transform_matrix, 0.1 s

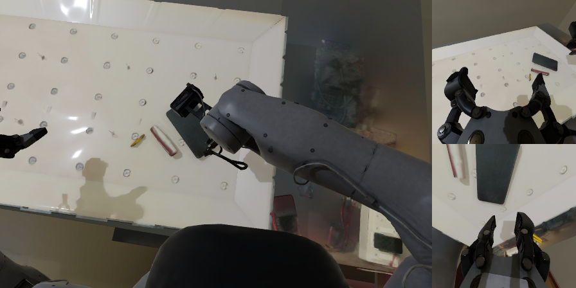R 412 41 220, 21 12 -97, 84 -53 12, 41. L 352 454 334, 89 -35 -27, -36 -93 2, 121. Camera 191 23 879, 27 4 -96, 15 -99 0
right matrix: 0.505 0.837 0.211 0.412 0.837 -0.535 0.116 0.041 0.210 0.118 -0.970 0.220; gripper: 0.041
left matrix: 0.262 -0.362 0.895 0.352 -0.085 -0.932 -0.352 0.454 0.961 0.016 -0.275 0.334; gripper: 0.121

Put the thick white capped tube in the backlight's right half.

right matrix: 0.486 0.842 0.234 0.420 0.845 -0.521 0.120 0.004 0.223 0.139 -0.965 0.222
